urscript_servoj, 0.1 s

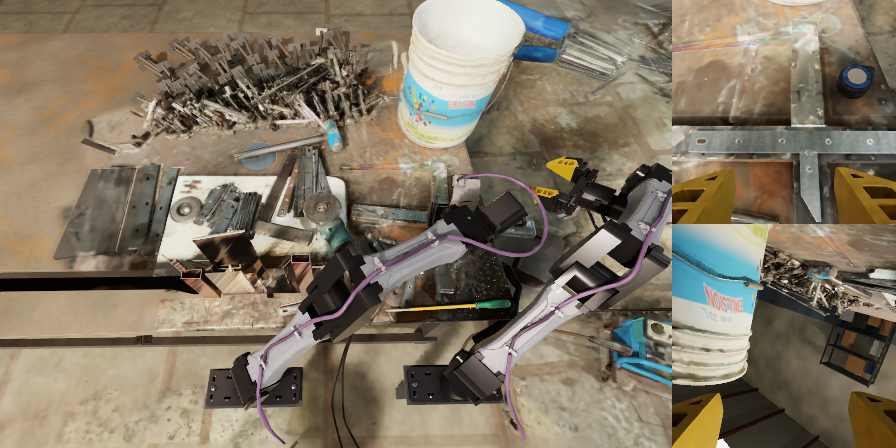R joints -48 137 127 -90 -74 62, 414 -445 187, 69 67 -27, -73 62 -31, 61. L joints -62 135 126 -48 -39 -43, 361 -228 138, 75 -7 -65, -10 -99 -2, 47. Camera -41 41 810, 48 -1 -88, -1 -100 0
servoj([-0.8418, 2.3854, 2.2225, -1.5692, -1.2899, 1.0823]) # right
rq_move(87) # right
servoj([-1.0775, 2.3574, 2.1981, -0.8447, -0.6845, -0.7564]) # left
rq_move(126) # left

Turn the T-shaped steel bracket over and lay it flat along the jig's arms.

rq_move(85) # right
servoj([-1.0800, 2.3209, 2.1703, -0.9006, -0.6550, -0.7699]) # left
rq_move(123) # left
